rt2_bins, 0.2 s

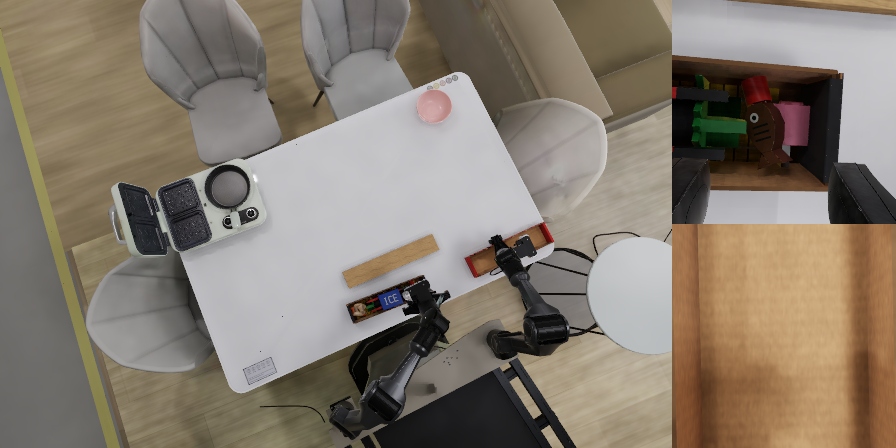R 258 -453 19, 1 -39 -92, -100 0 -1, 79. L 255 -97 120, 32 -16 -93, -5 -99 15, 43. Camera 401 135 1497, 13 -5 -99, -42 -91 -1

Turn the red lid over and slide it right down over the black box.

0 127 128 145 128 129 128 31 128 141 131 119 151 136 120
